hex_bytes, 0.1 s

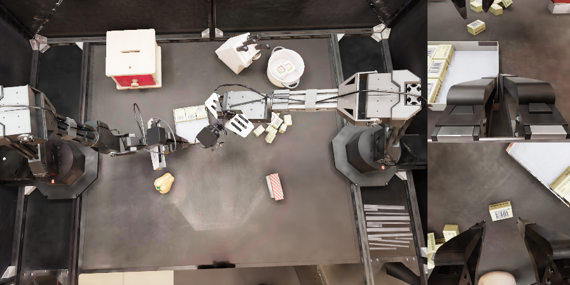R 52 872 261, 5 99 9, -75 -2 66, 40. L -88 890 196, 90 42 14, 15 -1 -99, 1. Camera 917, 0 98 22, 100 0 0

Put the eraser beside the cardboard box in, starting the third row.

7FB7F47FD8118408C3549800800800800800800FFF
